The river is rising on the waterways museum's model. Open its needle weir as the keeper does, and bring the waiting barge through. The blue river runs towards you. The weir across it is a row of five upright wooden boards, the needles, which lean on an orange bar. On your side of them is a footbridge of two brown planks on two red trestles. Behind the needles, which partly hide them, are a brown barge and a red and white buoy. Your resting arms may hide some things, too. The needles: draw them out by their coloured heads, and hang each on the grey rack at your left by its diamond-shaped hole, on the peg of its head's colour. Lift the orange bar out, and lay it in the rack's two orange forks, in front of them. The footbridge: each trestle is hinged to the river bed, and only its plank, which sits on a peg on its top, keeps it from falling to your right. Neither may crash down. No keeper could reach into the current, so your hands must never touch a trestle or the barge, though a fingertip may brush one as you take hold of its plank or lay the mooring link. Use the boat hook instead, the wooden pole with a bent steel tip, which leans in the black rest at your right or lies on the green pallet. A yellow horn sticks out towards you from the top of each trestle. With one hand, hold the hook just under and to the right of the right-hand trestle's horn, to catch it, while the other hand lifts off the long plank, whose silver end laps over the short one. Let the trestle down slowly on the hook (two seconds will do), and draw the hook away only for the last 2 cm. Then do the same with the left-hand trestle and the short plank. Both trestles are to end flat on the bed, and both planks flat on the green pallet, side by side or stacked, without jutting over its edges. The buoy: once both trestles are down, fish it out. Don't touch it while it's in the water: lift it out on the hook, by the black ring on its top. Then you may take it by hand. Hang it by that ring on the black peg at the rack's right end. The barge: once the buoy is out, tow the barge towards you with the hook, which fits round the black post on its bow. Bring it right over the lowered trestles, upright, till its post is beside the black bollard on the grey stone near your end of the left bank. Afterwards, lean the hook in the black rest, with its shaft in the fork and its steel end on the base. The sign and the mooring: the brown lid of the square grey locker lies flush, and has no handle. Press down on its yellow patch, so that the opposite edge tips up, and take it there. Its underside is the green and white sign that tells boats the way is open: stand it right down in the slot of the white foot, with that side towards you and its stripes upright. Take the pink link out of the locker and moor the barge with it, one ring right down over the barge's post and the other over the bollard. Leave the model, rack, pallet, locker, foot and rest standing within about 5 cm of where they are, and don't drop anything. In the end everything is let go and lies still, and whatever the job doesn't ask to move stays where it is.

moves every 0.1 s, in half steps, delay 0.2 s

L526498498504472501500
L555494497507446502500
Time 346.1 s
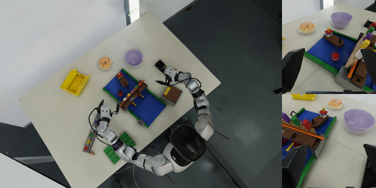C573 R526762362415542530533498594082e590757317 L455760321517527595598502482083e484759245

L581480492512428505500
L575466488513420509500
L569476479511414510500
Re500500500 L534490477502440510500e579532538
Re500500500 L508498484498472509500e529510509
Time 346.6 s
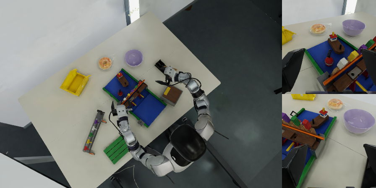C573 R526762362415542530533498594082e590757317 L472758321469519593595501532083e498773248

L524500488500462506500
Re500500500 L534504498500470502481e554512518
Re500500500 L526500498500482502481e529506507
Re500500500 L500502494498494507490e492502492
Re500500500 L514504505e494502493
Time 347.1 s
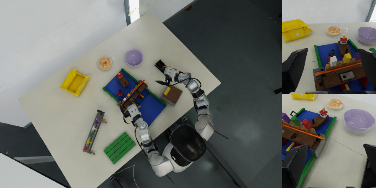C573 R526762362415542530533498594082e590757317 L475757318444516581583504556065e511777254

Re500500500 L511504503e495500495
Re500500500 L511506503e493500496
Re500500500 L507506502e490500494
Re500500500 L502504501e488498495
Re500500500 L502504501e489498497
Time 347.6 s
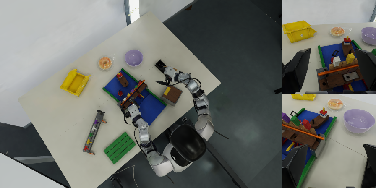C573 R526762362415542530533498594082e590757317 L477757319445516582583505555065e509777253

Re500500500 Le486498495
Re500500500 Le486496495
Re500500500 Le486496495
Re500500500 Le486496495
L522506499502472501500
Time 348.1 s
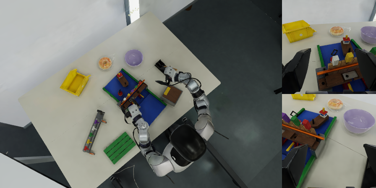C573 R526762362415542530533498594082e590757317 L477757319446516582584505554065e508777252

Re500500500 L525506500502472501500e536506514
Re500500500 L516502500502482501500e518504506
Re500500500 L492498494499492504500e486498495
Re500500500 Le484498496
Re500500500 Le484498496
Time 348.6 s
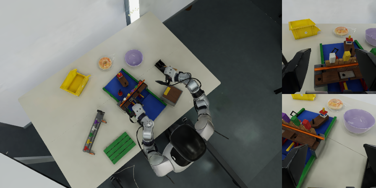C573 R526762362415542530533498594082e590757317 L480758319436515575576505565065e511777253

Re500500500 Le484498494
Re500500500 Le482496494
Re500500500 Le482496494
L525508500504470501500
L508546515504470501470
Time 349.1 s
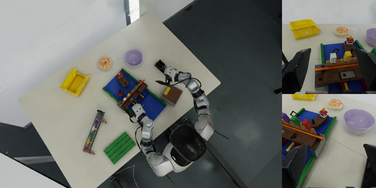C573 R526762362415542530533498594082e590757317 L480758319434515574575505566065e509777252

L482578527503478503470
L453580526500490506479
L462562528503496503493
L473534515
L484514502
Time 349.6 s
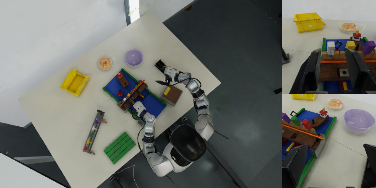C573 R526762362415542530533498594082e590757317 L478771324427514567568505573031e511778251

L491500496
L493498496
L492498494
L492498494
L495498495
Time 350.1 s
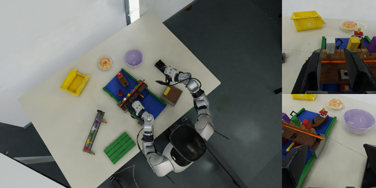C573 R526762362415542530533498594082e590757317 L477773325427513567568504573031e510778250

L497498497
hold
hold
hold
hold
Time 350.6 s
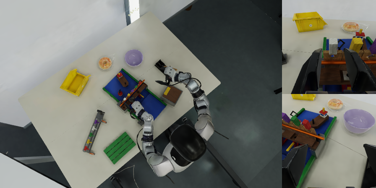C573 R526762362415542530533498594082e590757317 L476773325426512566567505574031e509778250

L489504507500500498500
L479506514501502496500
L472508521
L473506523
L481504515
L489504507
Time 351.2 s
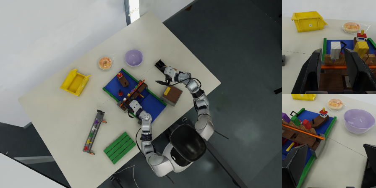C573 R526762362415542530533498594082e590757317 L472774328426513566567503574031e508777251

L497500503500500500476
L499498502500500500476
L499498502500500500488
L498500500500500500495
L498500500500500500495
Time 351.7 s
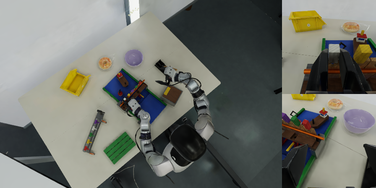C573 R526762362415542530533498594082e590757317 L472774329427514567568503573012e508776253

L498498500500500500495
L495484503495500495490
L490470509489500488490
L496428501493498489490
L504400491496498493490
L495394464502496500490
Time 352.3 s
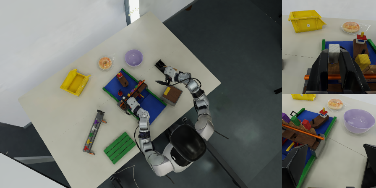C573 R526762362415542530533498594082e590757317 L470768330427519566568503574012e506774256

L482400443505492505490
L455450410511486510490
L434488391514480513490
L432510391511478510490
L445500411510482506490
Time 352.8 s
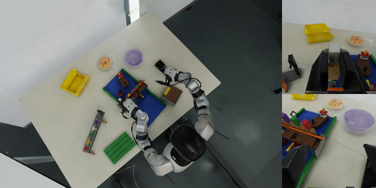C573 R526762362415542530533498594082e590757317 L461753312419513557558502581012e502772255

L443502413502480500490
L440510408497478495490
L432520393490472486490
L423526381486468479490
L424546401486474475490
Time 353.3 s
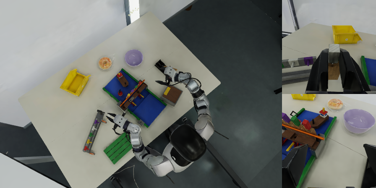C573 R526762362415542530533498594082e590757317 L449755294411514544545501590012e499775244

L429564431487480472490
L443576469490490478490
L457576494494498483490
L475546500496498493490
L490520502
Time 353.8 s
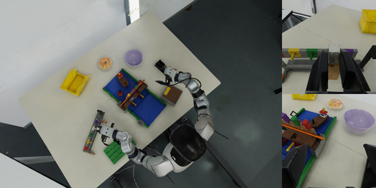C573 R526762362415542530533498594082e590757317 L435767280410533530532502595012e497775241

L498504499
hold
hold
hold
L490506502500502498490
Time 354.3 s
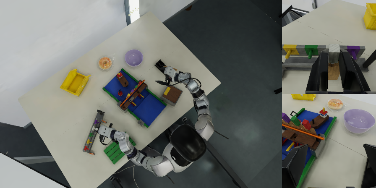C573 R526762362415542530533498594082e590757317 L434769281410534529531502595012e496775239

L483508504
L477508506
L473504507
L475504506
L479504505
L488502503500500500519
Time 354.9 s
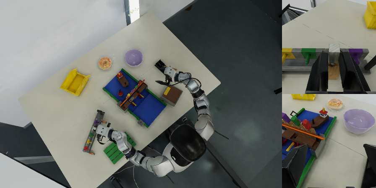C573 R526762362415542530533498594082e590757317 L429771282411535530532501595012e495774239

L494502501500500500519
L498500499500500500514
hold
hold
hold
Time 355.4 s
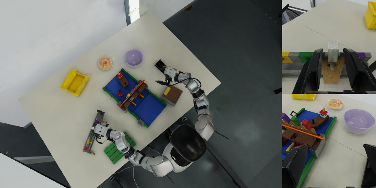C573 R526762362415542530533498594082e590757317 L428772282411535530532501595030e494773239

hold
L523486492
L548472486
L570464518503508505500
L581468552505518511500
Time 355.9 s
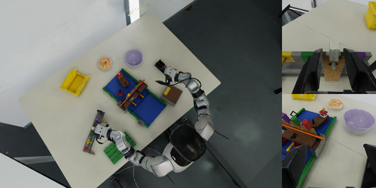C573 R526762362415542530533498594082e590757317 L431770281411535529531502595030e495774240

L586474588504524516500
L590478605505528519500
L595484608504526517500
L601488607506526515500
L608496603505524511500
